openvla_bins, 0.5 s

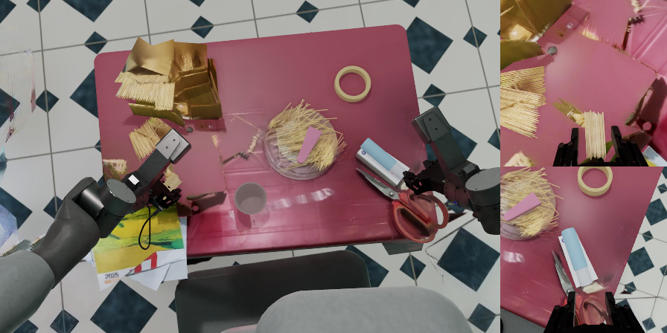R 318 8 1189, -21 -16 97, 88 -47 11, 37. L -169 37 1288, 29 -10 95, 73 66 -15, 42. Camera 1286, 0 -22 -97

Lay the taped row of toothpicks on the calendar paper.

128 128 128 128 128 128 138 129 128 133 128 128 128 151
